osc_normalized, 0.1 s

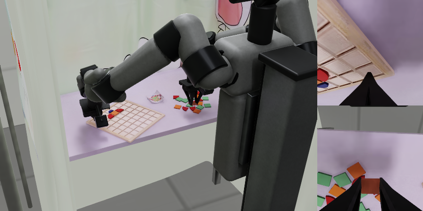R 408 -95 57, -10 3 -99, 2 100 3, 24. L 539 274 18, 36 -3 -93, 9 100 0, 0. Camera -724 656 867, 76 -40 -52, -46 -89 0

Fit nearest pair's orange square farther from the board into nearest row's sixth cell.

[0.009, 0.057, 0.005, -0.004, 0.022, -0.098, 0.59, 0.000, 0.000, 0.000, 0.000, 0.000, 0.000, 1.00]
